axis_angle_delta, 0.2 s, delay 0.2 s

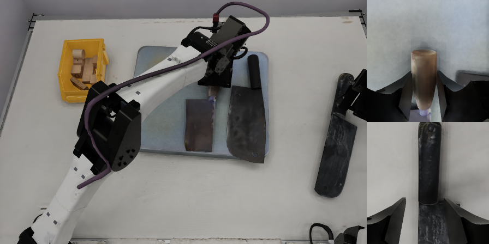R 368 -406 71, 70 -11 -70, -36 -91 -22, 56. L 458 -59 51, 52 -10 -85, -14 -99 3, 35. Camera 1 8 736, 43 3 -90, 1 -100 -3

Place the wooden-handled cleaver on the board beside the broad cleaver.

right gripper: 5.7
left position: 0.1 -0.3 0.0; rotation: -0.85 -0.19 -0.49 0.6; gripper: 0.0
